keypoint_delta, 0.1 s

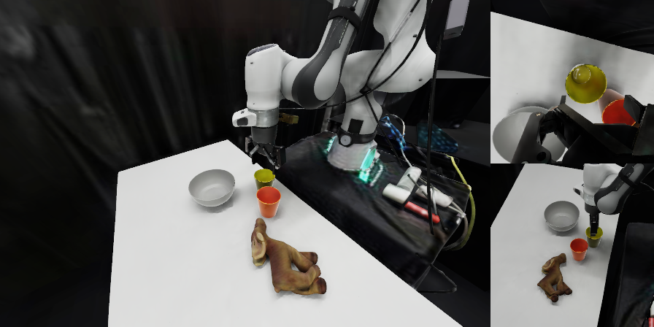R 49 332 448, 3 100 -1, 70 -2 -71, 89. Camera 456, -3 57 82, 100 5 0

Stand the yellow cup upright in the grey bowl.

R503507510493498499497502503
